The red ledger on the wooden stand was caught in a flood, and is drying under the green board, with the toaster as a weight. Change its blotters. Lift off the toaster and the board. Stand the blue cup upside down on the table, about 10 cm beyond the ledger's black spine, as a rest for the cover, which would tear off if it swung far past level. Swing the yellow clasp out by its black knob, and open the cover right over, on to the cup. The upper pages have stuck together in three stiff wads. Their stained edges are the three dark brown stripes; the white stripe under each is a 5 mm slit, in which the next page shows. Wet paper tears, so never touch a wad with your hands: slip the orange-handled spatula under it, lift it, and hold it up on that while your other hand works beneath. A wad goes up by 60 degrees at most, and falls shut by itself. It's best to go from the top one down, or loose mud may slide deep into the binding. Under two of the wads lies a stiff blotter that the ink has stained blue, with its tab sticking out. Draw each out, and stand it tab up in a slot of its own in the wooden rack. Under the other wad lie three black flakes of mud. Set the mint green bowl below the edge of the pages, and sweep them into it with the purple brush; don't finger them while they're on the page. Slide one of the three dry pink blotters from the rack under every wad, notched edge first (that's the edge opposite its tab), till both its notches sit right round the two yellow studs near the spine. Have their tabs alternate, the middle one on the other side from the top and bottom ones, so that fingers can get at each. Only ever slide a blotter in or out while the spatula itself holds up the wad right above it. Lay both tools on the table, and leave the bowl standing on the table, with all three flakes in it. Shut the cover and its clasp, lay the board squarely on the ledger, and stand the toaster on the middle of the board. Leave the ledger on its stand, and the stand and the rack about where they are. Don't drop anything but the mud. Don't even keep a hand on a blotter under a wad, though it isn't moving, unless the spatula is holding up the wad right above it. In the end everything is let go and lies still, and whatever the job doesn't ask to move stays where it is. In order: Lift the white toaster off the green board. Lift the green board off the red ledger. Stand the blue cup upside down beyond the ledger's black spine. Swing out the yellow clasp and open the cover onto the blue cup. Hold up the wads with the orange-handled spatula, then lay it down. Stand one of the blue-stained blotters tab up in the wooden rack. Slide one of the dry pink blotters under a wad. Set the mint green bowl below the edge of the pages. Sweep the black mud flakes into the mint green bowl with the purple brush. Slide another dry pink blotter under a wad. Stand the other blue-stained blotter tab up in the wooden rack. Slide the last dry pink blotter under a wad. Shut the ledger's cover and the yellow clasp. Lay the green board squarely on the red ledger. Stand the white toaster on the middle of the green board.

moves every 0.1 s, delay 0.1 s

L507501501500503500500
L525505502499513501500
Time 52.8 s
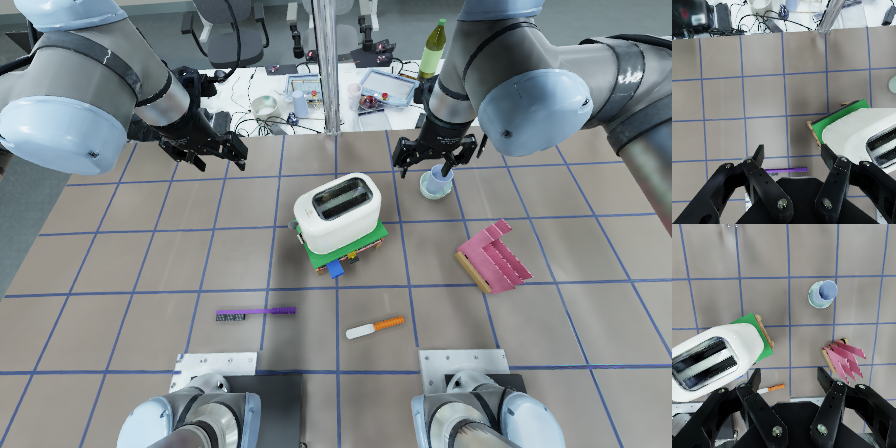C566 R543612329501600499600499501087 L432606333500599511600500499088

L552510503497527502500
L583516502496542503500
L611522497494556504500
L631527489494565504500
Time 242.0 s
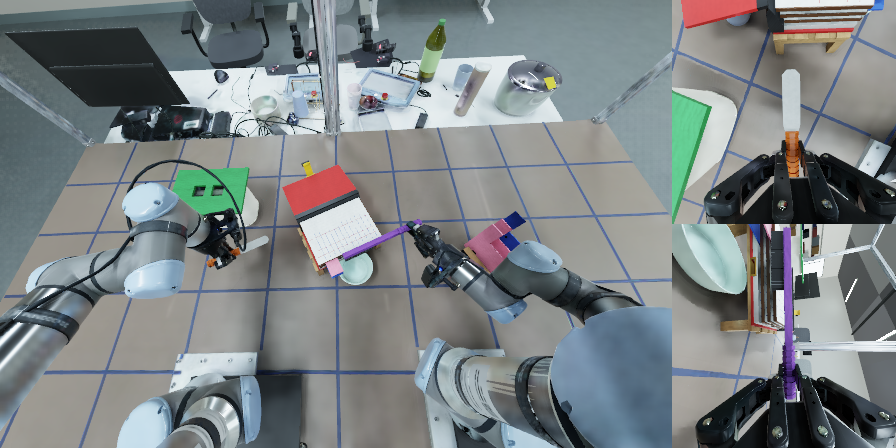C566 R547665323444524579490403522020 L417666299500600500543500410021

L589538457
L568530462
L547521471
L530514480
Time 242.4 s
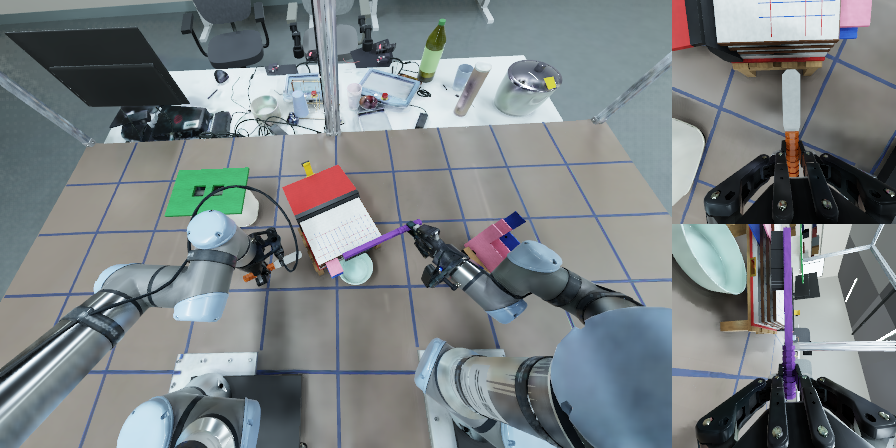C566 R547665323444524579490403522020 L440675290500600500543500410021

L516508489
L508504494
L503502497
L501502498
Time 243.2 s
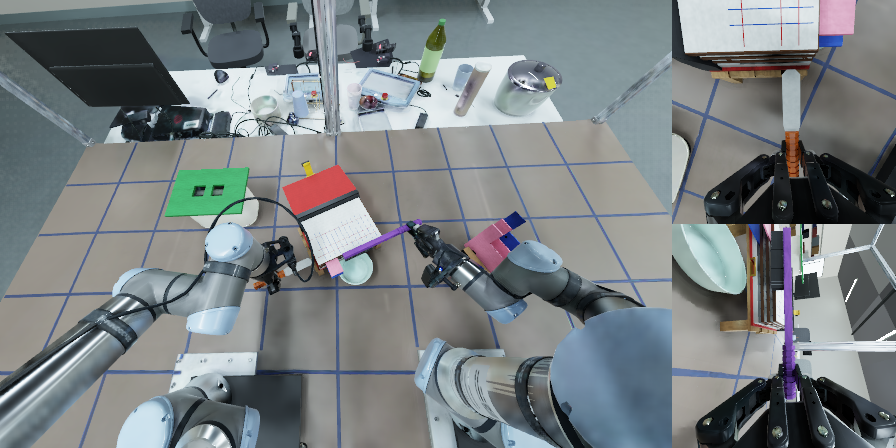C566 R547664323444524579490403522020 L446678286500600500543500410021

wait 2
L501499501
L502499501
L503499502
L504499502
L504499503
L504499503
L504499503
L504499502
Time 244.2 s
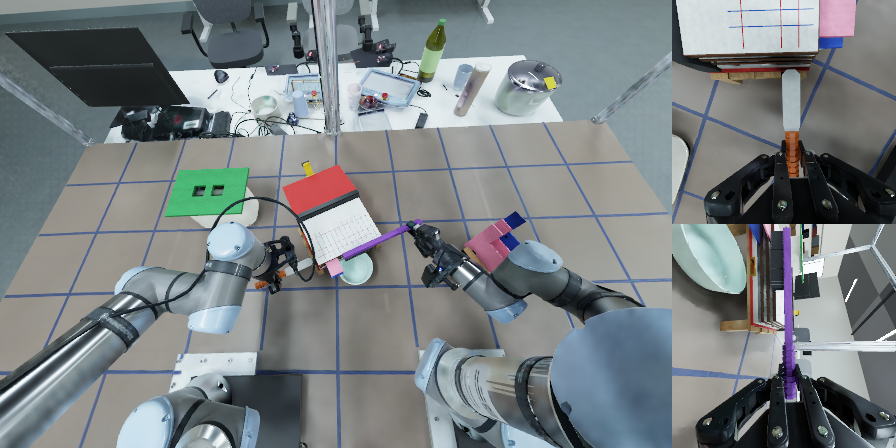C566 R547664323444524579490403522020 L446678286500600500543499410021

L504499502
L504499502
L504499503
L504498503
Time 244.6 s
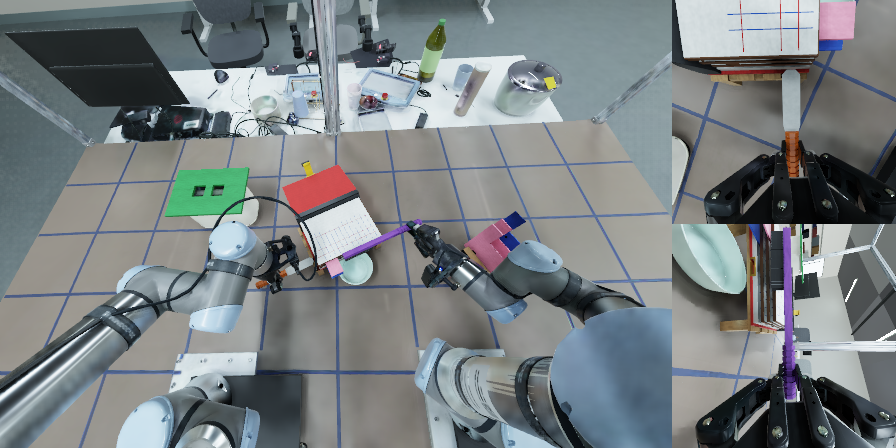C566 R547664323444524579490403522020 L447678286500600500543499410021

L504498503
L504498503
L504499503
L504499502
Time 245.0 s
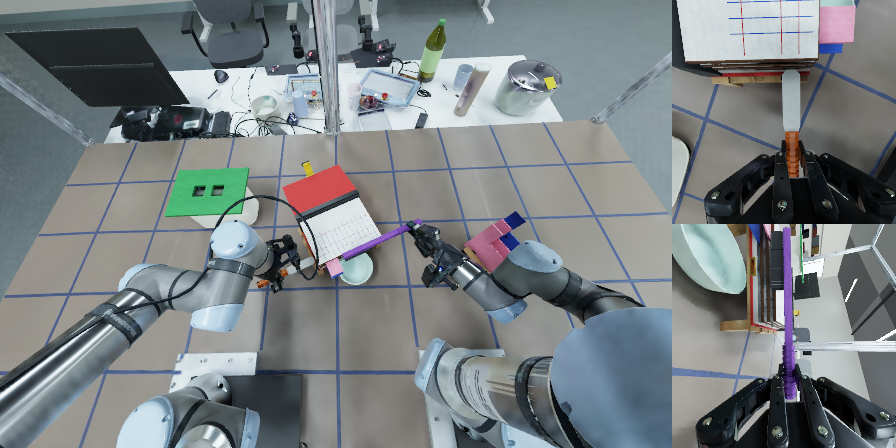C566 R547664323444524579490403522020 L448678287500600500543500410021

L504499502
L505499503
L505499503
L505499503
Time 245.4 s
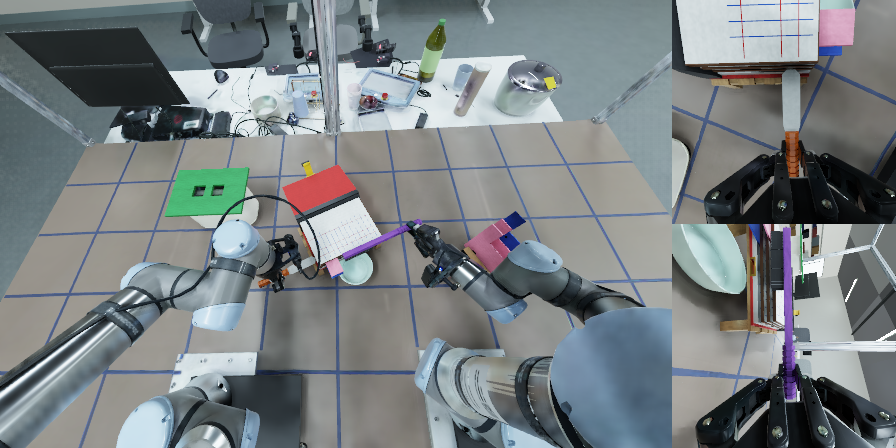C566 R547664323444524579490403522020 L449678287500600500543499410021

L505499503
L504499503
L504499503
L504499503
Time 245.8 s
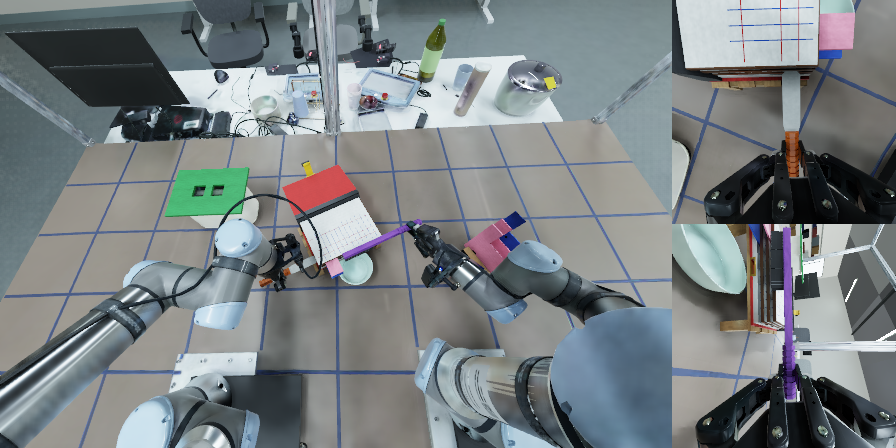C566 R547664323444524579490403522020 L450678288500600500543499410021

L504499503
L504499503
L505499503
L505499503
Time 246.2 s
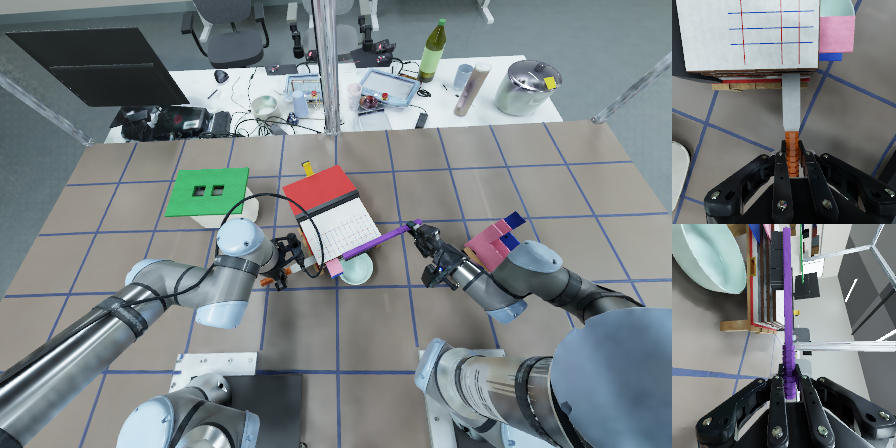C566 R547664323444524579490403522020 L450678288500600500543499410021

L505499503
L505499503
L504499503
L504498503
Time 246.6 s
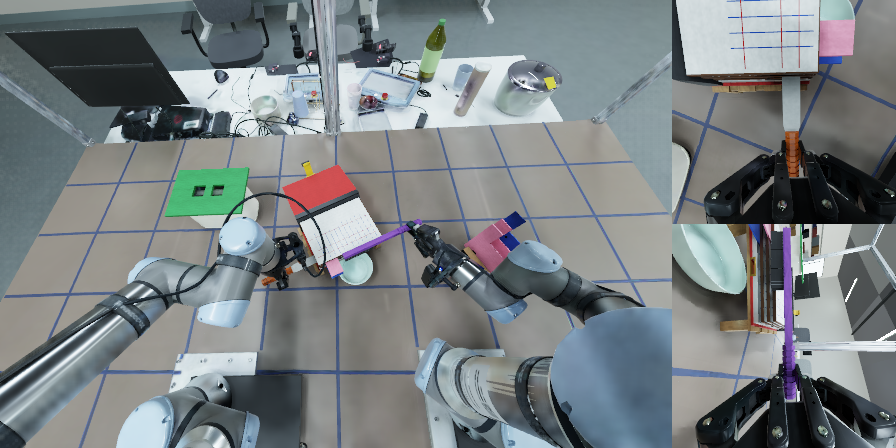C566 R547664323444524579490403522020 L451678288500600500543499410021

L503498502
L502498502
L502499501
hold
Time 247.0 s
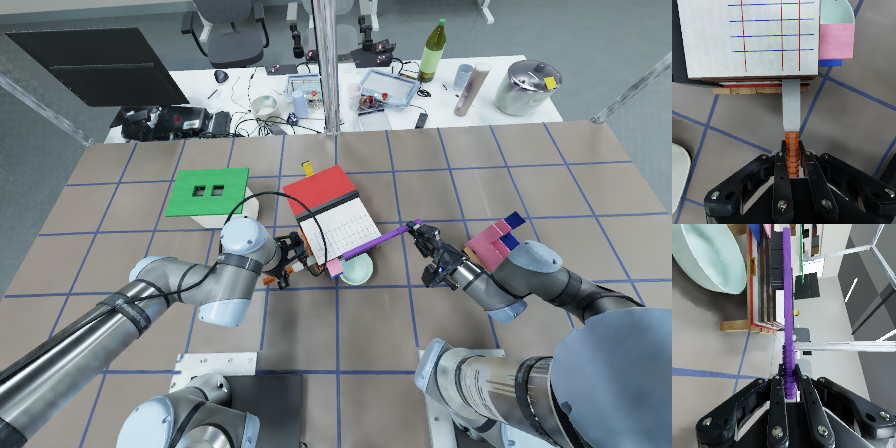C566 R547664323444524579490403522020 L452678289500600500543500410021

L501497500
L501494500
L503486502
L505477504
L507471507
L509467510
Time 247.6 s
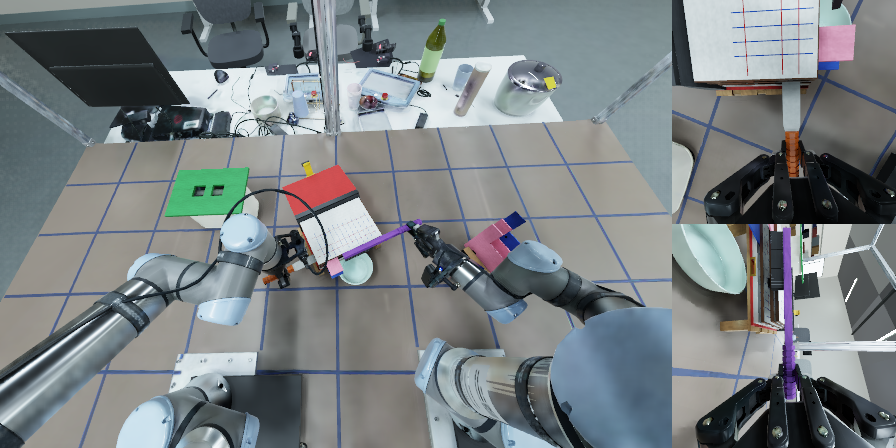C566 R547664323444524579490403522020 L453675289500600499543499410021

L508466512
L506465514
L502465515
L498465516
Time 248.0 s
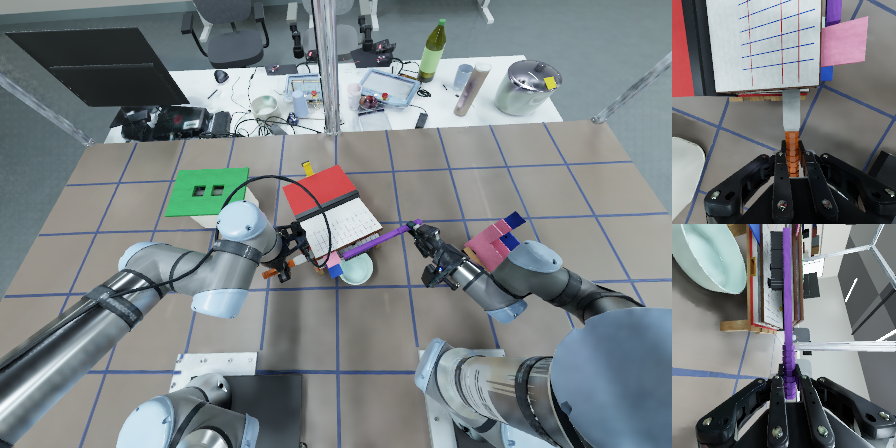C566 R547664323444524579490403522020 L455667292500600499543499410021

L494466518
L491467520
L492475516
L494483512
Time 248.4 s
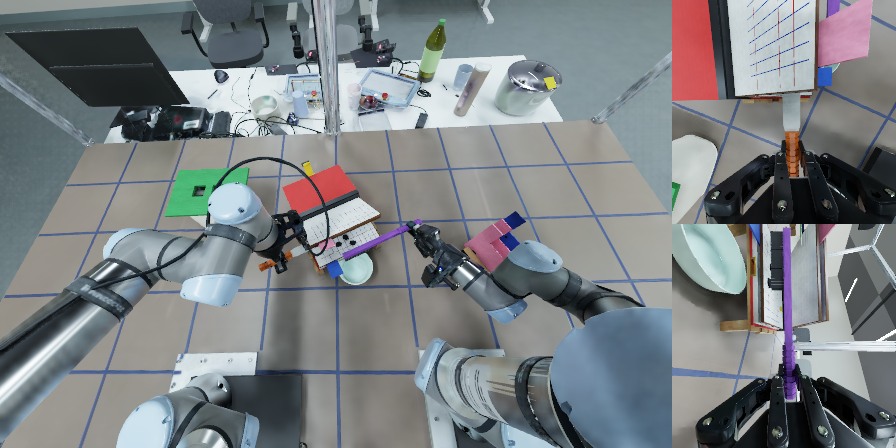C566 R547664323444524579490403522020 L454660296500600499543499410021

L496490507
L498495504
L499497502
hold
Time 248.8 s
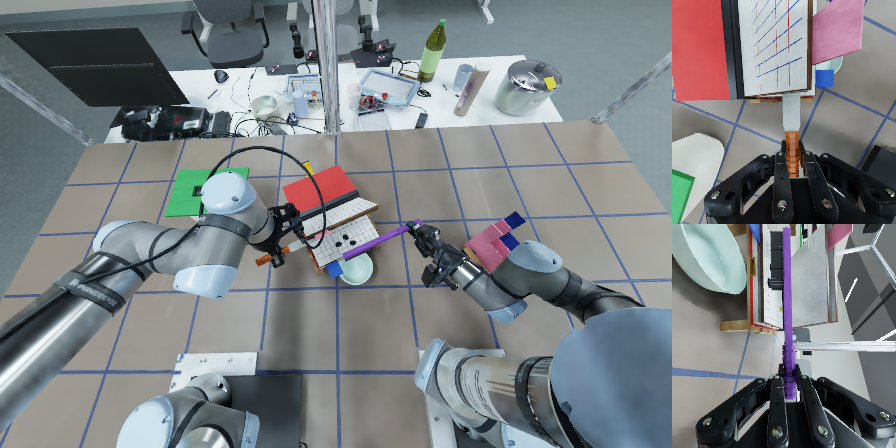C566 R547664323444524579490403522020 L453656298500600500543500410021

hold
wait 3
R497500505
R493501509
R490501514
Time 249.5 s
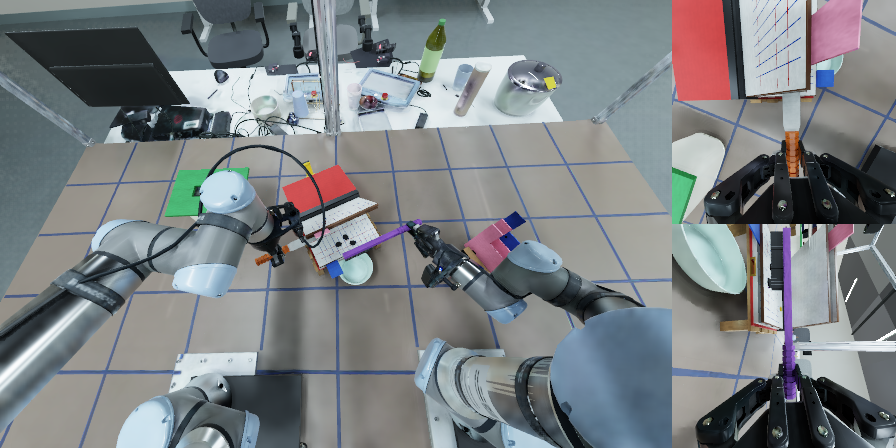C566 R547665323444524579490403522020 L453656299500600500543500410021

R488501518
R487501520
R486501521
R488501518
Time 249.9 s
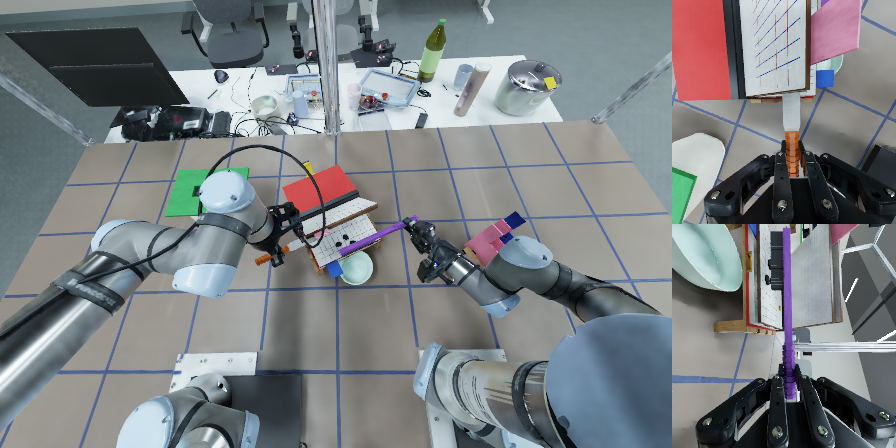C566 R545665327444524579490403522020 L453656299500600500543500410021

R488501518
R487502519
R487502520
R486502521
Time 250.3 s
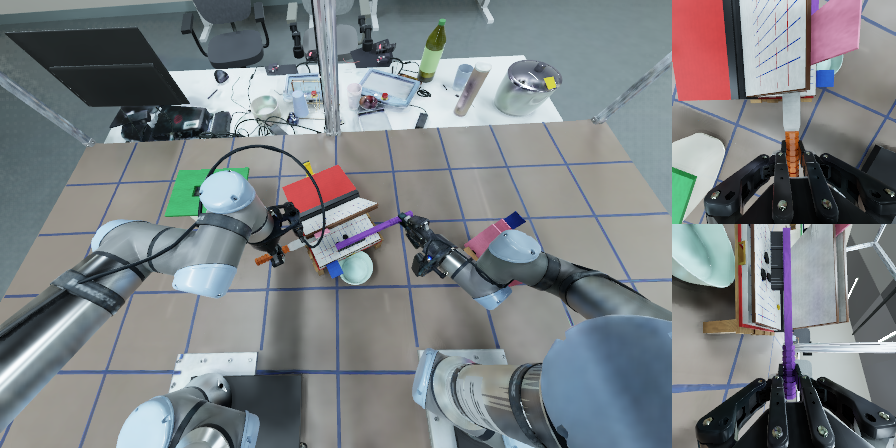C566 R542665331444524579490403522020 L453656299500600500543500410021

R486502521
R486502521
R487501518
R488504518
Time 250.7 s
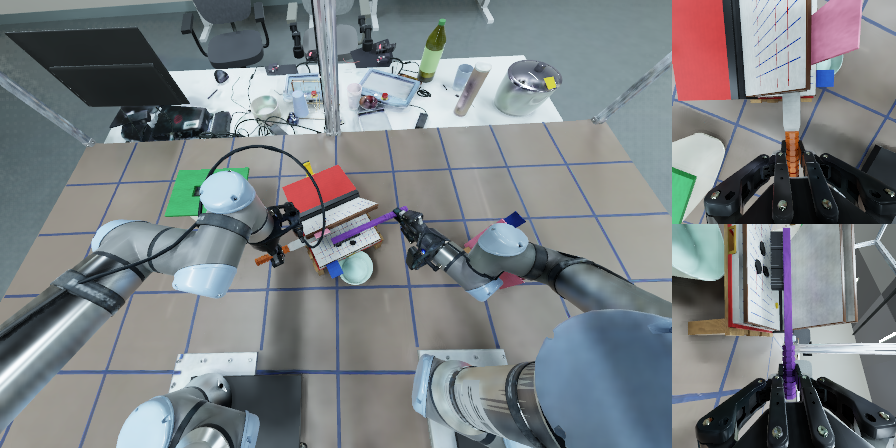C566 R538666336444524579490403522020 L453656299500600500543500410021

R488507517
R489510517
R489512517
R489513517
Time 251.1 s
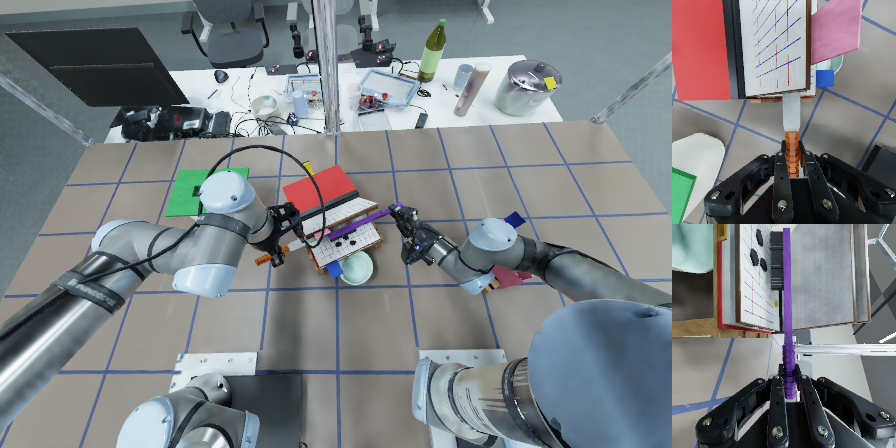C566 R535668340444524579490403522020 L453656299500600500543500410021

R494510508
R499506498
R504503490
R507502484
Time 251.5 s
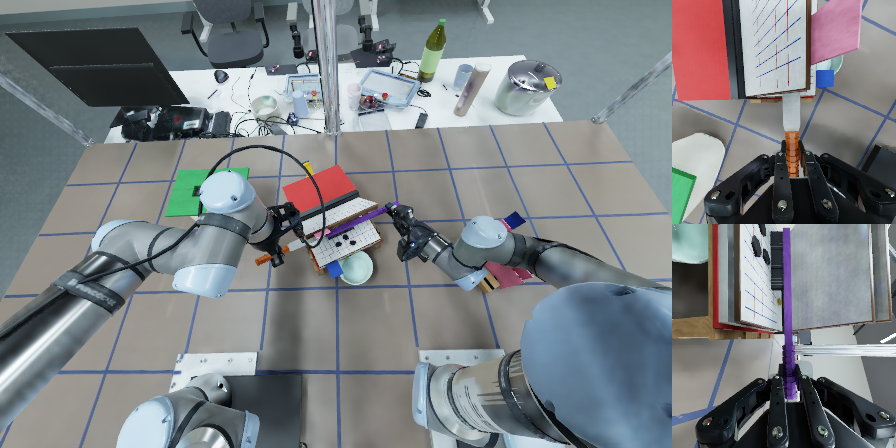C566 R534670342444524579490403522020 L453656299500600500543500410021

R509500480
R510500479
R510499480
R510499480
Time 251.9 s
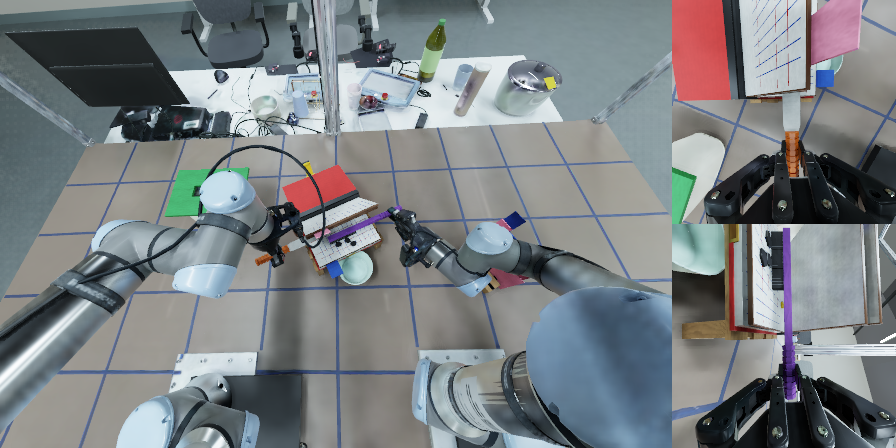C566 R536670338444524579490403522020 L453656299500600500543500410021

R510499480
R510499480
R509500480
R509500481
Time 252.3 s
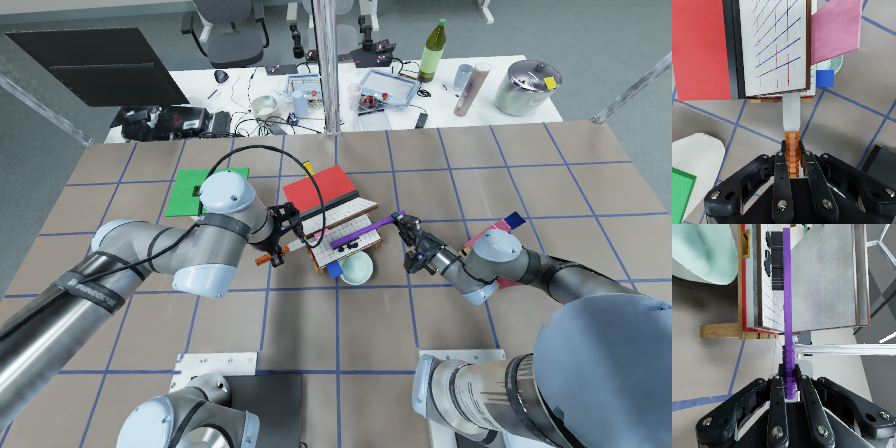C566 R538670333444524579490403522020 L453656299500600500543500410021

R508500482
R508499484
R507499486
R506499487
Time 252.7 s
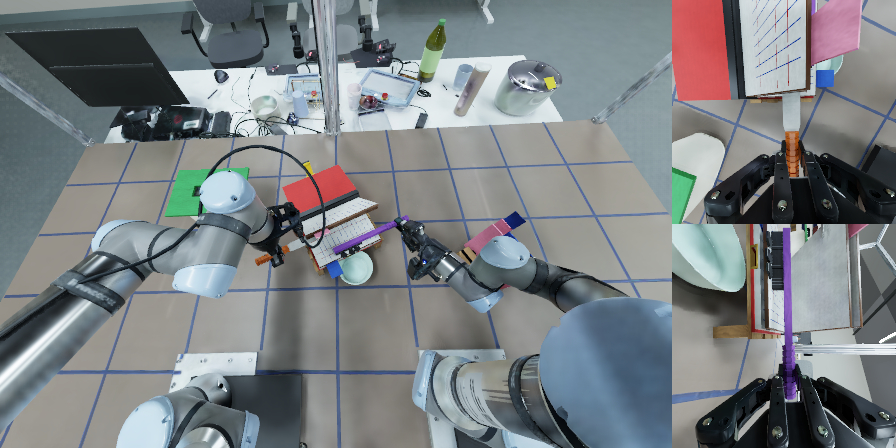C566 R540670328444524579490403522020 L453656299500600500543500410021

R506488487
R507476486
R505477489
R504481492
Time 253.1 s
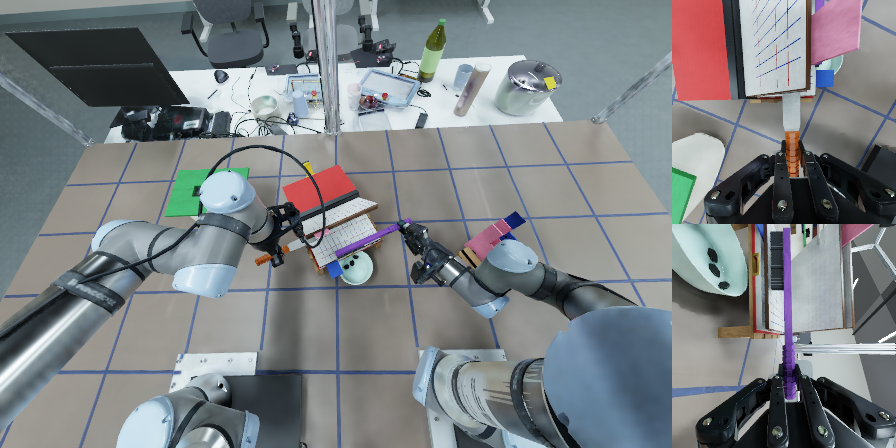C566 R542668326444524579490403522020 L453656299500600500543500410021

R502488495
R501494497
R500497498
hold
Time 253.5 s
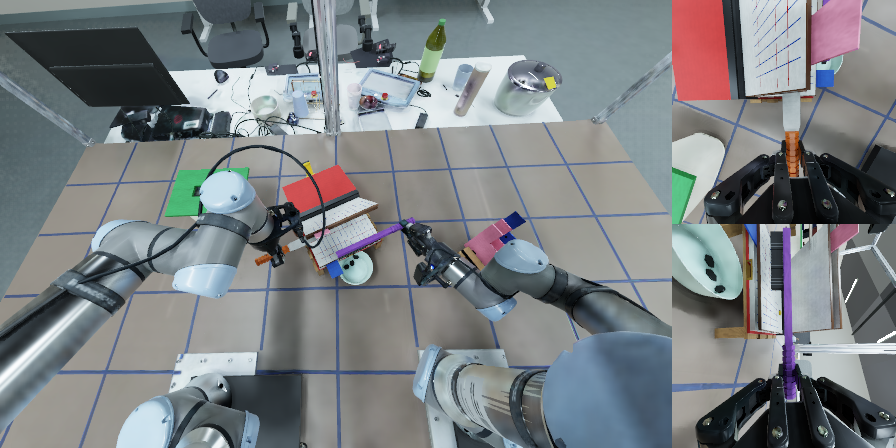C566 R542665324444524579490403522020 L453656299500600500543500410021

hold
hold
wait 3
R500479504506496502490
R501458508512491504490
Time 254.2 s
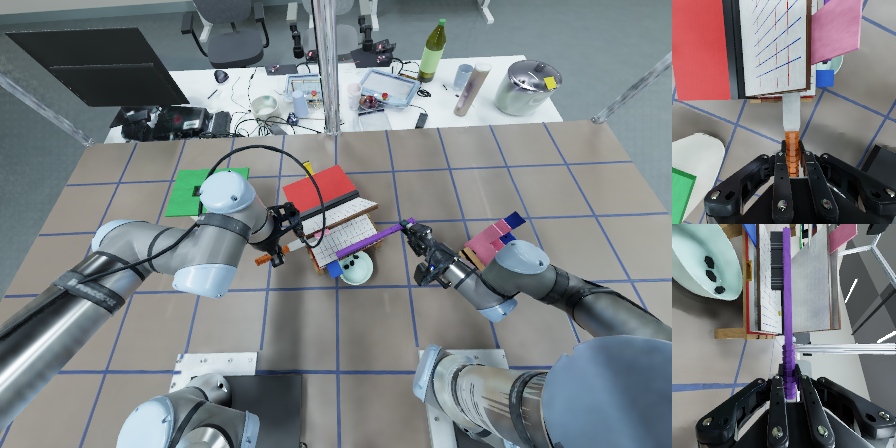C566 R542664324443524579490403522020 L453656299500600500543500410021

R500438509518486504490
R500424508522483503490
R499419502522480500490
R499419496522478498490
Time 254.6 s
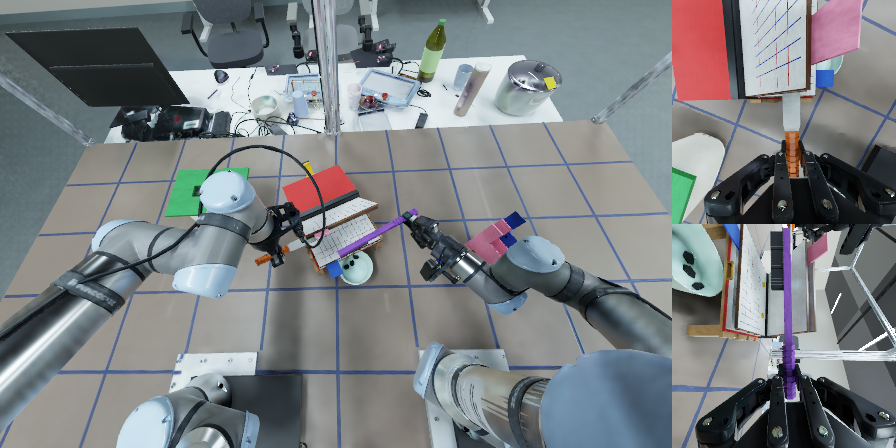C566 R542652326435512575492401508020 L453656299500600500543500410021

R498424488520477494490
R499430482519476491490
R500439476516476487490
R501447471514476484490
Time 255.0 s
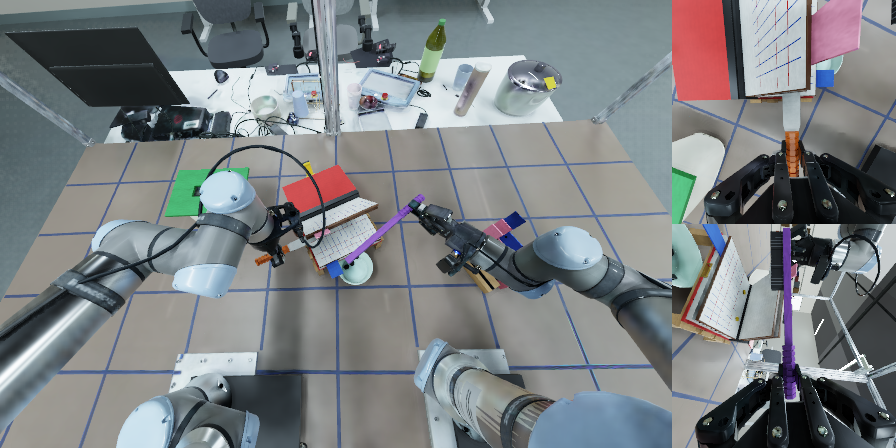C566 R542633324422502563489401489020 L453656299500600500543500410021

R505457468511477480490
R507466467509478477490
R507477475506484482490
R506486483503490487490
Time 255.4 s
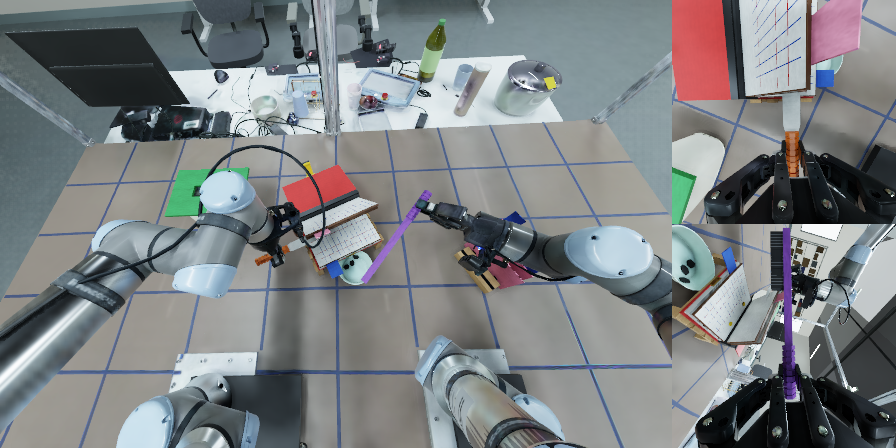C566 R542621316412508547478406475020 L453656299500600500543500410021

R504493491502495492490
R503496496501498496490
R502498498
hold
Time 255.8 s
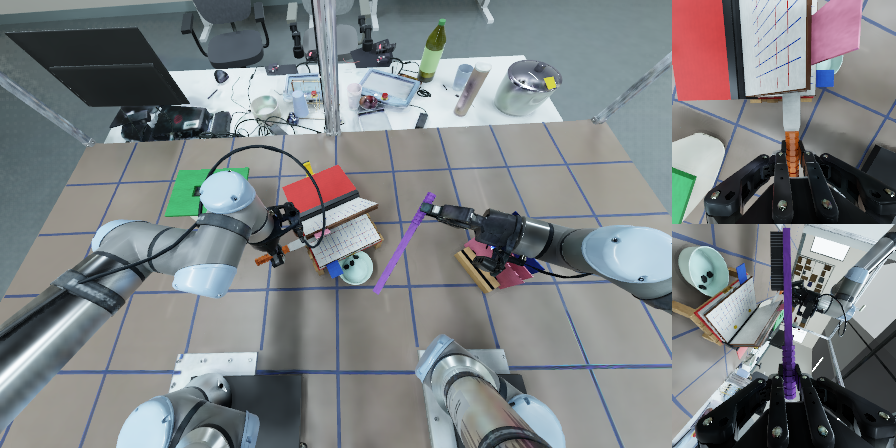C566 R543619313410514542472408472020 L453656299500600500543500410021

hold
hold
R498501499499499500490
R494507495498495498490
R488516489497489496490
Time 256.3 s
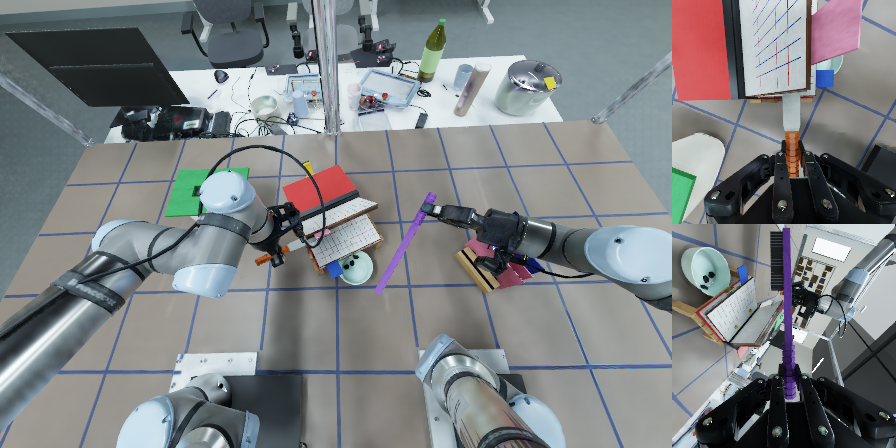C566 R543619313410515541471409471020 L453656299500600500543500410021

R482527482495483492490
R478540474493476488490
R477554467492471484490
R479567462490466478490
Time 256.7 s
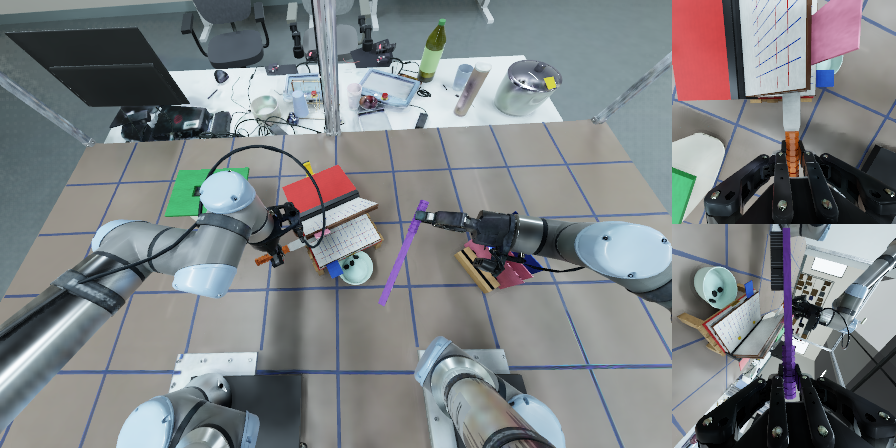C566 R539626308406523526469409471020 L453656299500600500543500410021

R485579459489463473490
R494590461489462467490
R505598466490462462490
R515604475492464457490
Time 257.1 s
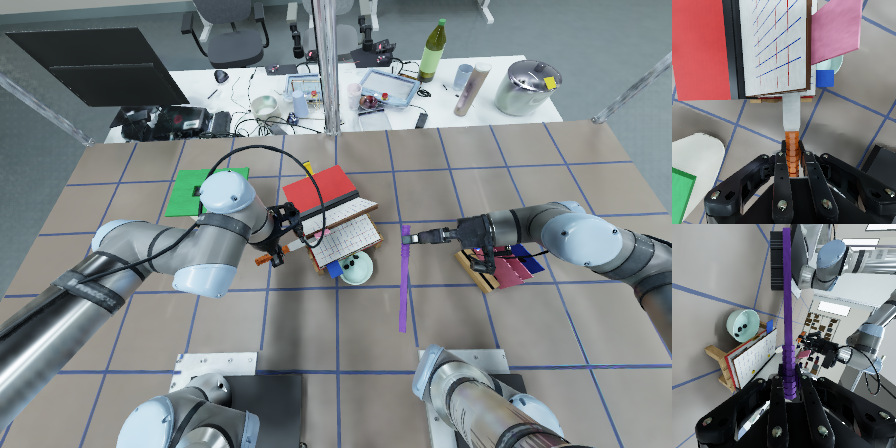C566 R536642299409542498460414468020 L453656299500600500543500410021

R525605486494466453490
R533603500498470450490
R538597514502474449490
R540589527506479449490
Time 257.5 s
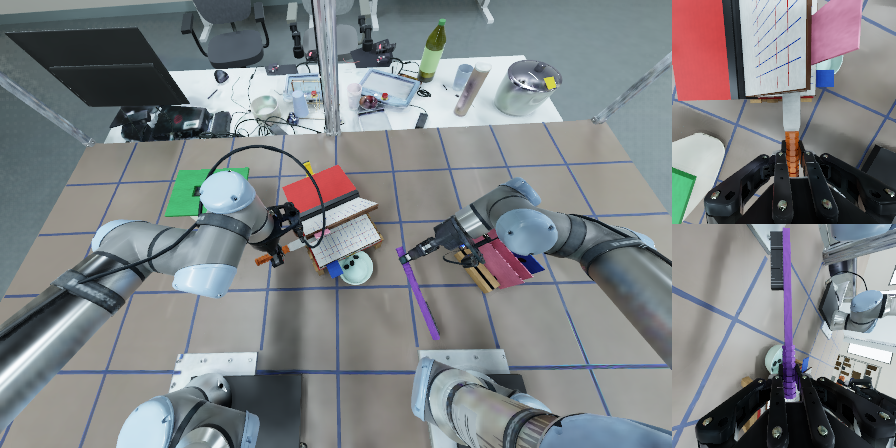C566 R541667294436571472441431458020 L453656299500600500543500410021

R539578538510483450490
R535566546513487453490
R529553550515490457490
R522541550516493463490
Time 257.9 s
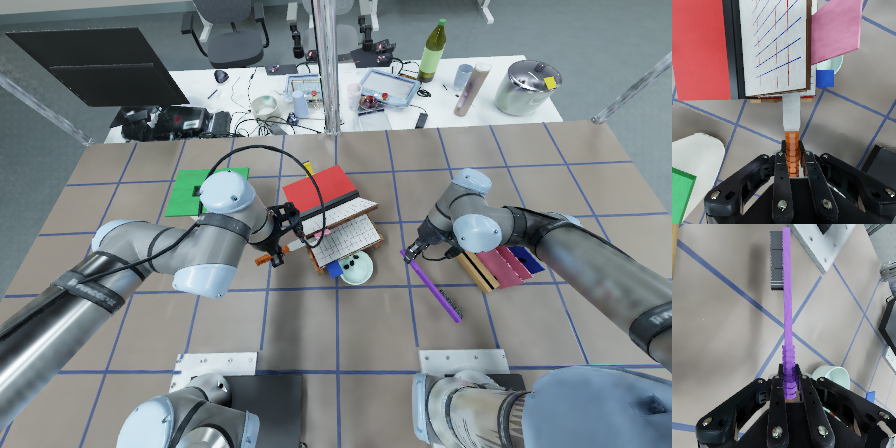C566 R550687302476592470426462444020 L453656299500600500543500410021

R516531546516495469490
R510522538514496476490
R506515528511498483490
R503509518507498489490
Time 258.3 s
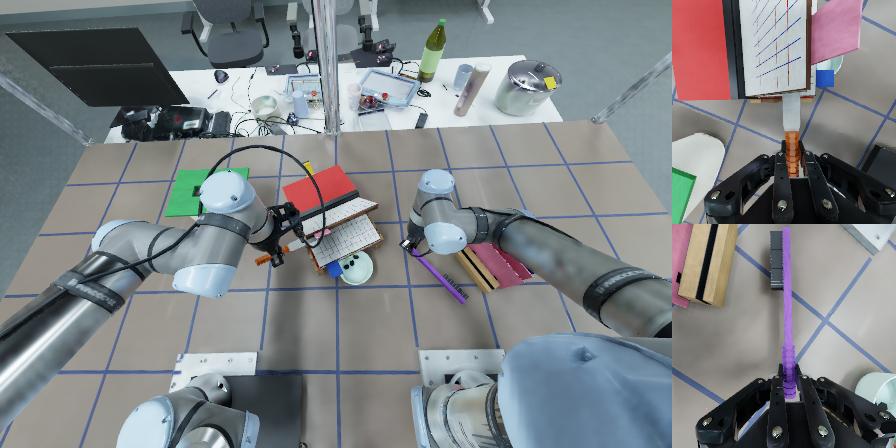C566 R555695313504598482423491437020 L453656299500600500543500410021

R501506510504499494490
R500504504502499497490
R499503501
R499502500
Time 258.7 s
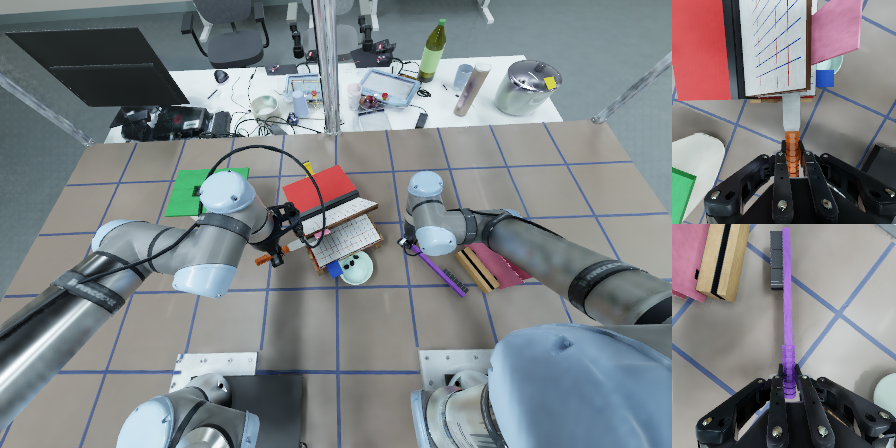C566 R556696317511599487423500436020 L453656299500600500543500410021

R498502499
R498502498
R499502498
R499501498
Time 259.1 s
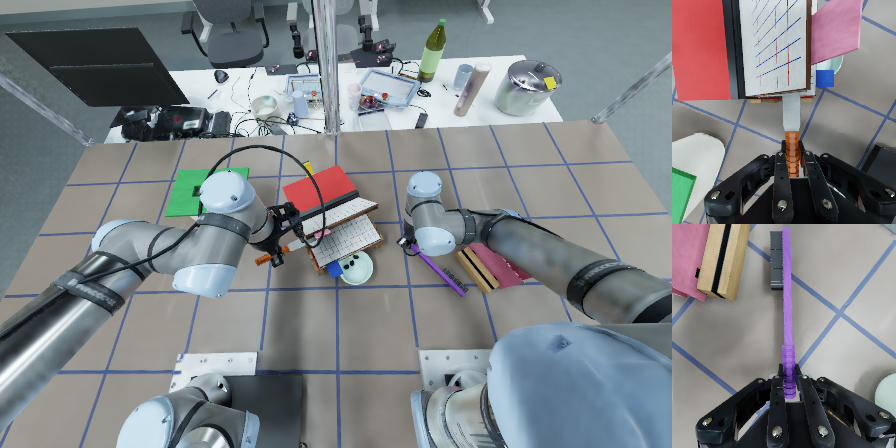C566 R556696317511599487423501436020 L453656299500600500543500410021

hold
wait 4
R500504501
R501508501
R501510501
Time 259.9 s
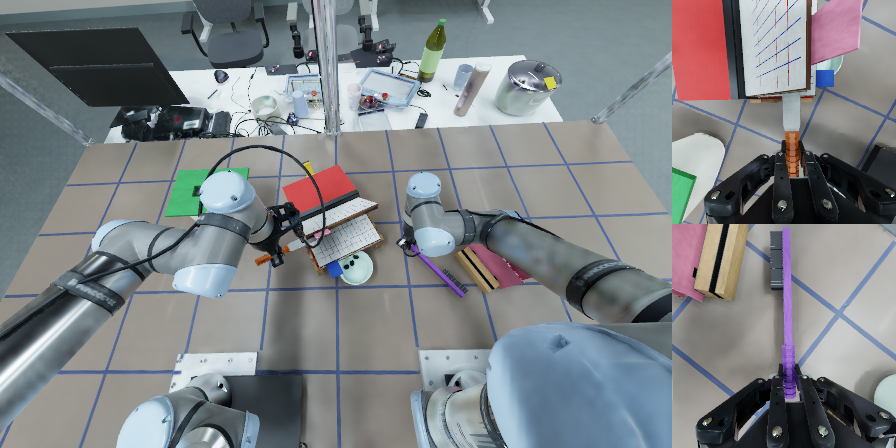C566 R556697317511598487423500436020 L453656299500600500543500410021

R501512501
R501510500
R501508500
R500506500
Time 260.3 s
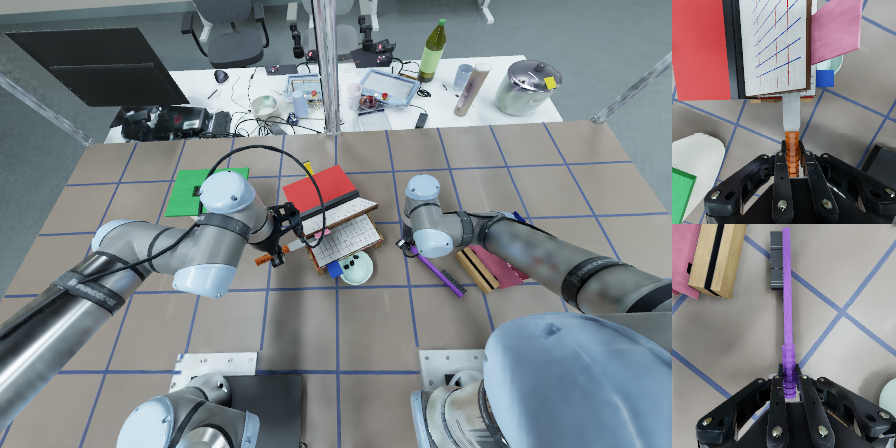C566 R556699317511598487423500436020 L453656299500600500543500410021

R500504501
R500502501500500500514
R500501501500500500512
R501501501500500500512
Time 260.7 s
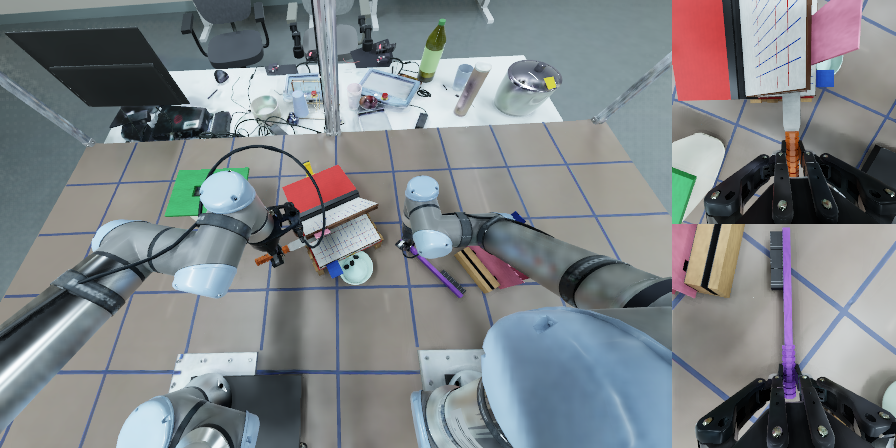C566 R556700317511598487423500436020 L453656299500600500543500410021

R501500501500500500512
R501500501500500500506
hold
hold
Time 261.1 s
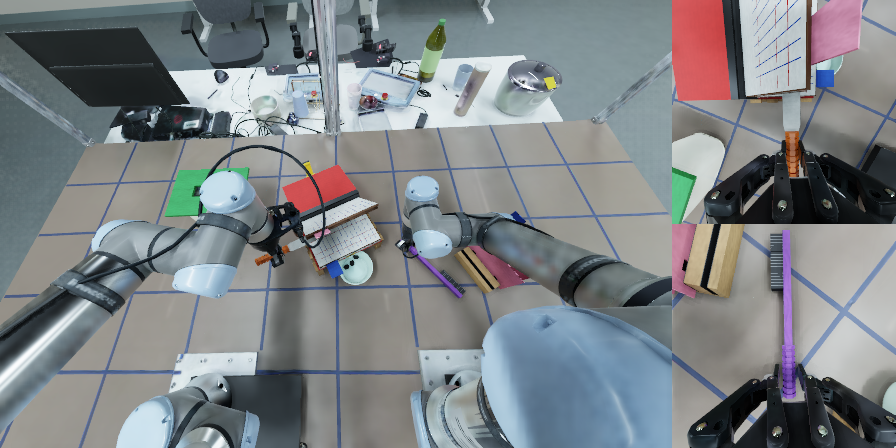C566 R556700317511598487423500436032 L453656299500600500543500410021

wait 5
R506479501497501498500
R512459502495502497500
R529444505489504492500
R543436508483506488500
R555434510478507485500
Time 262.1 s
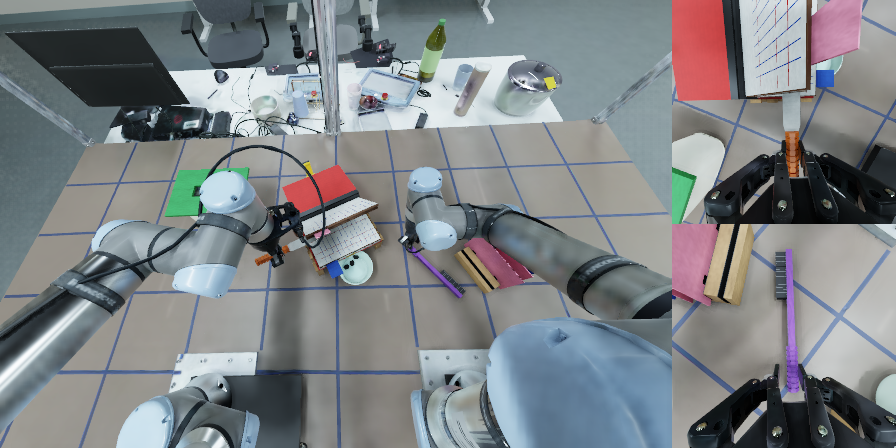C566 R559693318514597482423499437032 L453656299500600500543500410021

R562434512475508483500
R566435512474508482500
R551451509480507486500
R552450509480507486500
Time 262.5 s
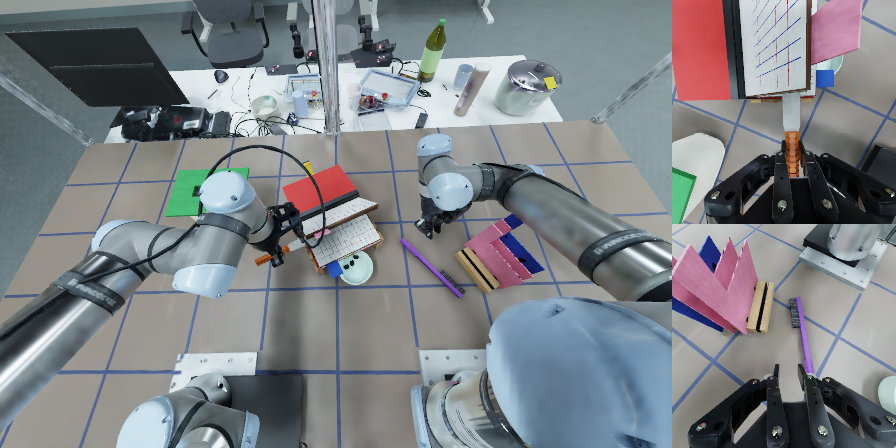C566 R573678321524590463418498442032 L453656299500600500543500410021

R553449510479507486500
R559445511477507484500
R564440513475508483500
R566438513473508482500
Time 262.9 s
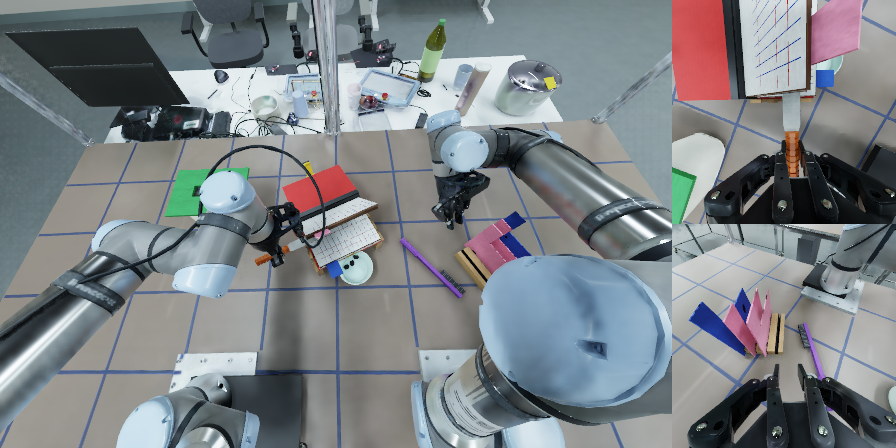C566 R586666323532578446415498447032 L453656299500600500543500410021

R551452510479506486500
R535467507486504491500
R520481504492502495500
R510490502496501497500
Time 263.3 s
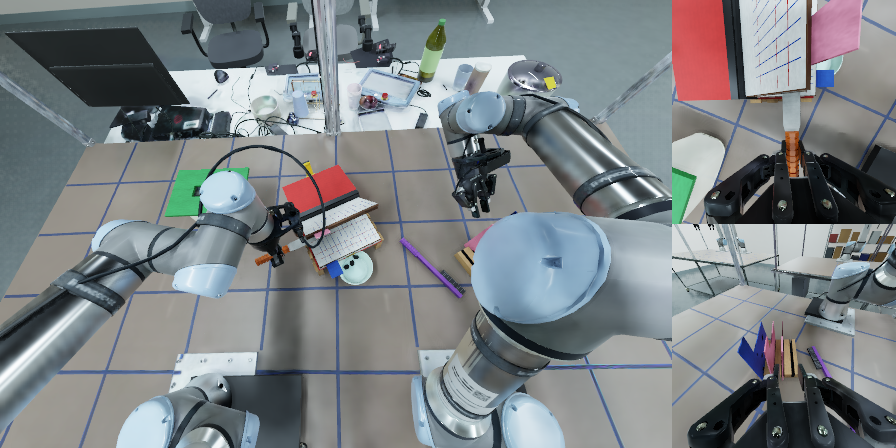C566 R599653326537563432412500452032 L453656299500600500543500410021

R505496501
R502498500
hold
hold
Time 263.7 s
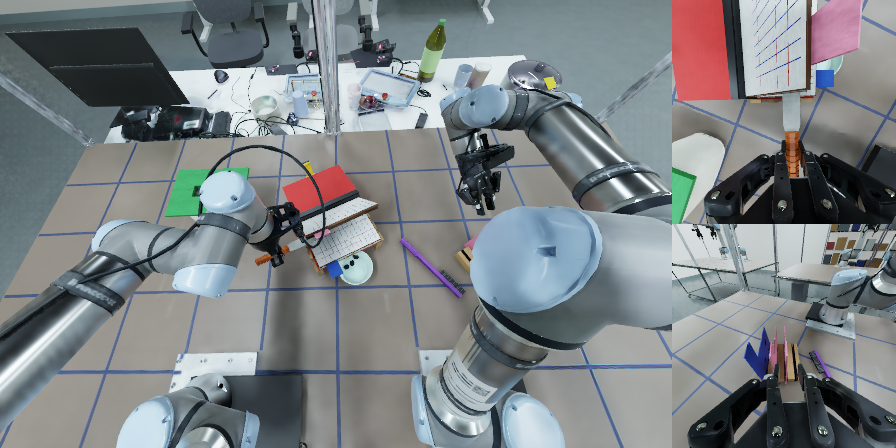C566 R600652326538560430412500453032 L453656299500600500543500410021

R508501485495500497500
R522500460484500492500
R528499448479500489500
R525499454481500491500
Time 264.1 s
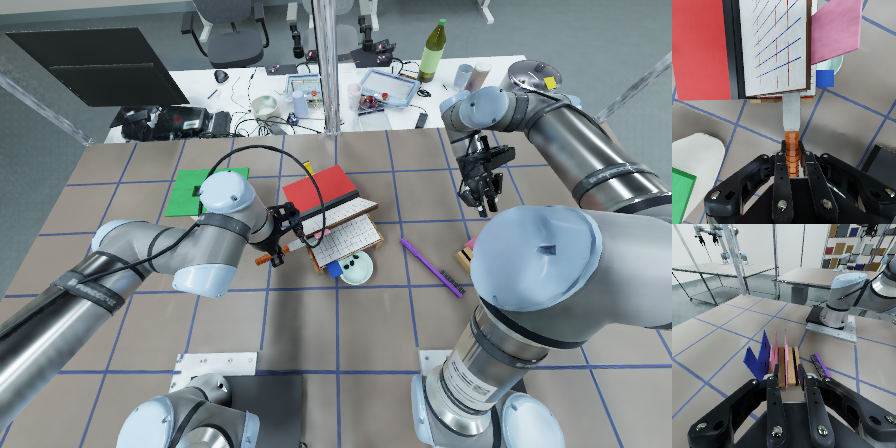C566 R603652323539556427412501453032 L453656299500600500543500410021

R517499468486500493500
R509500481492500497500
R504500490496500498500
R502501495
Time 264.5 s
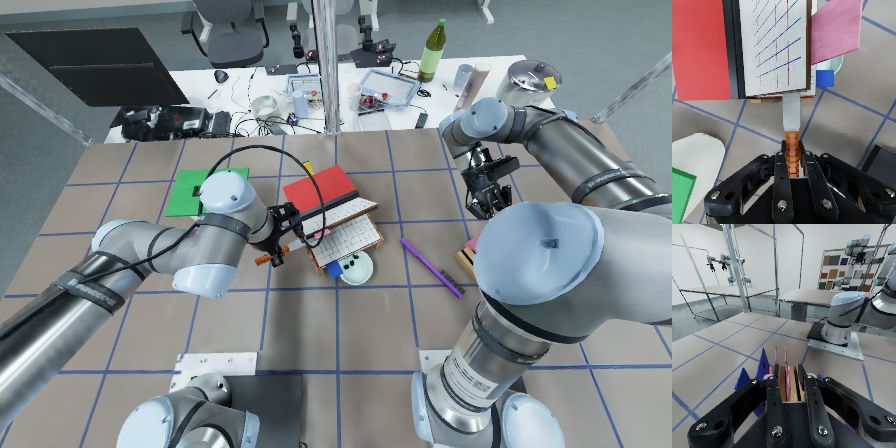C566 R608651314543543420412500453032 L453656299500600500543500410021

R500501497
hold
hold
hold
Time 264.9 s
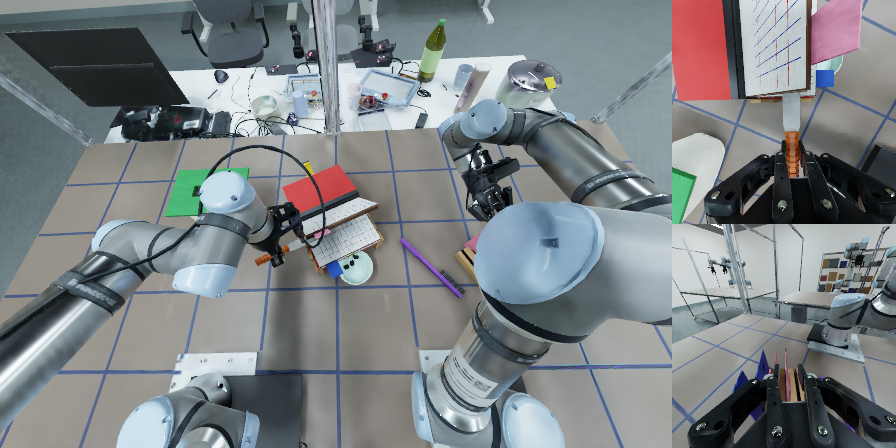C566 R608651313543542420412500453032 L453656299500600500543500410021

hold
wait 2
R499503500501500501489
R499506499500500501489
R499506498500500500490
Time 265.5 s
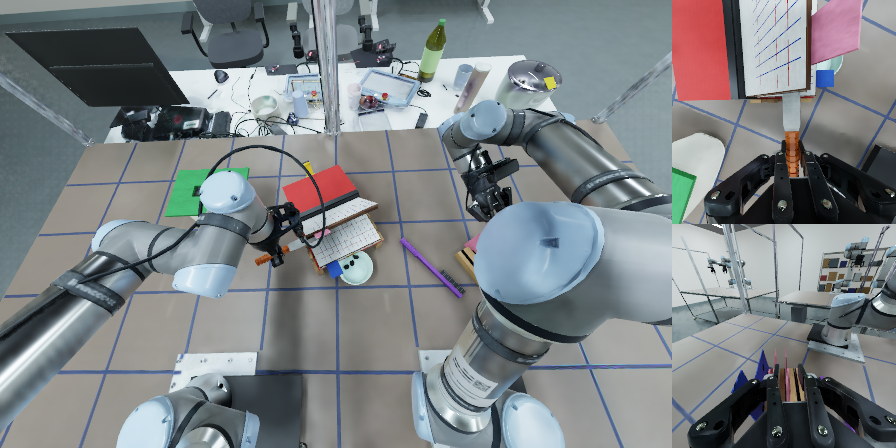C566 R608652313543542420412500453032 L453656299500600500543500410021

R500508498
R500509499
R500510499
R500511500
